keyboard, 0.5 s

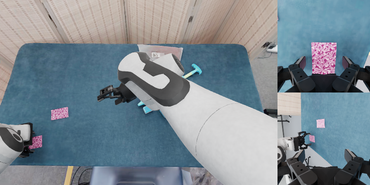R -129 647 242, -75 65 -13, 64 76 11, 85. L -521 841 102, 0 100 1, 22 1 -98, 79. Camera 864, -1 92 39, 100 1 0

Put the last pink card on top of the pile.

-
